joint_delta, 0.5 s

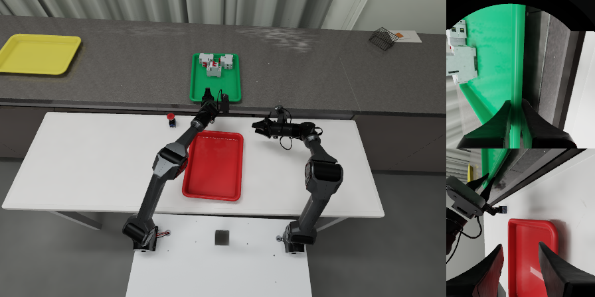R joints -6 115 -76 75 61 -32, 448 -155 137, 36 82 -45, -1 -48 -88, 39. L joints -29 144 -131 33 40 40, 614 66 120, 81 2 -59, -59 -1 -81, 12. Camera -140 9 1001, 48 -1 -87, 1 -100 2

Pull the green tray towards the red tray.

R500500500500500500499 L484398659570455421488
